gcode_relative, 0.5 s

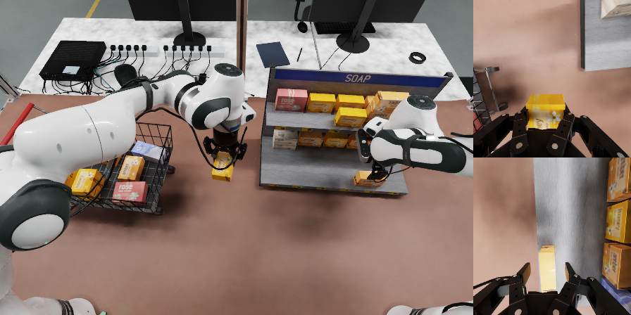R 504 -474 141, 0 0 -100, 100 -6 0, 68. L 474 58 229, -14 5 -99, -18 -98 -2, 58. Camera -6 10 1011, 54 1 -84, 2 -100 0

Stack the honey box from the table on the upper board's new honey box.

T1 G91 G1 X0.3 Y0.0 Z0.3 A0.0 B0.0 C0.0 S68.2
T2 G91 G1 X-1.6 Y8.9 Z26.6 A-0.2 B0.3 C0.2 S17.5
